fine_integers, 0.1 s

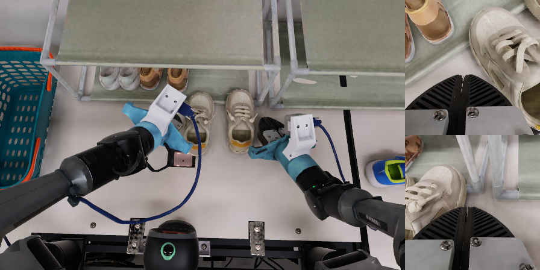R 318 -171 189, 78 34 -53, 24 -94 -24, 0. L 323 61 203, 56 -20 -81, -52 -84 -15, 0. Camera 88 -18 846, 29 0 -96, 3 -100 0
31814,-17094,18852,-24819,-1489,-13017,0,32269,6083,20274,28260,-8809,9662,0

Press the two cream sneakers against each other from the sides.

32546,-16337,17914,-25000,-961,-13465,0,32087,5352,18244,28385,-9020,9334,0
